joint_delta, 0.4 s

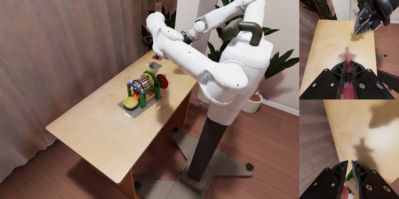R joints 66 -32 -97 -103 -137 10 -18, 469 -320 221, 55 35 -76, -83 9 -56, 10. L joints -14 -99 21 -45 -69 43 -53, 496 -193 268, 4 -41 -91, -100 -8 0, 12. Camera -54 745 856, 41 -59 -69, -82 -57 0

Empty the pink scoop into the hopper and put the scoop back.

R500500500500500500500499 L550642426344448416630488
